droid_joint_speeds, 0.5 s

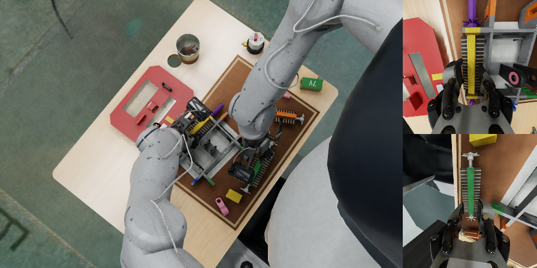R joints -11 -70 -50 -90 -17 -17 28, 149 -82 67, -40 21 -89, 92 11 -38, 30. L joints 20 -94 47 -41 27 -26 1, 363 -34 44, -5 -47 -88, -99 12 0, 30. Camera 224 105 1109, 10 -14 -98, -80 -60 0

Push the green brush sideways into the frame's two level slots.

[0.00, 0.00, 0.00, 0.00, 0.00, 0.00, 0.00, 0.75, -0.01, 0.00, 0.00, -0.01, 0.00, 0.00, 0.00, 0.75]
